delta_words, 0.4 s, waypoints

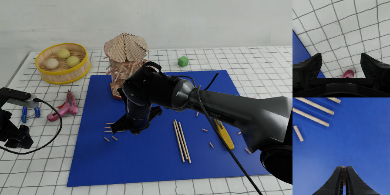R -33 469 286, -11 99 12, 88 4 47, 3. L -344 428 232, 5 99 11, -96 2 29, 70. Camera 535, 0 75 66, 100 0 0

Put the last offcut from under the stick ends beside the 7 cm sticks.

R left 36 down 15 away 2 tipaway 5 ccw 18 close 3 L down 1 near 1 tipaway 0
